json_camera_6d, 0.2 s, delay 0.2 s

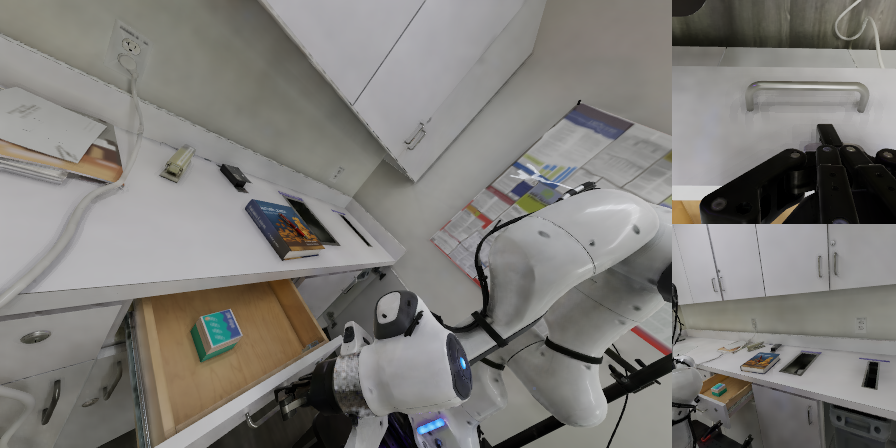R -108 335 414, -77 47 43, -54 -12 -83, 0. Camera 356, 60 -74 -29
{"arm": {"position": [-0.108, 0.335, 0.414], "rotation": [0.339, 0.876, -0.342, -0.539, -0.116, -0.834], "gripper": 0.000}}

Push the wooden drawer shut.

{"arm": {"position": [-0.175, 0.264, 0.465], "rotation": [0.228, 0.930, -0.287, -0.546, -0.122, -0.829], "gripper": 0.000}}
